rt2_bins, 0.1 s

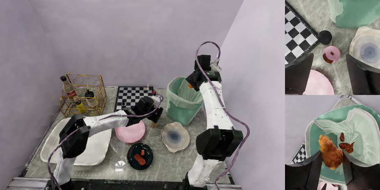R 481 -359 324, 72 -36 -59, -65 -65 -39, 42. L 389 -143 146, 65 -57 -50, -66 -75 0, 73. Camera -99 -64 803, 70 0 -71, 3 -100 2

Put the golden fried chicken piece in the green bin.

0 128 128 128 128 128 128 255 129 126 119 127 129 126 34
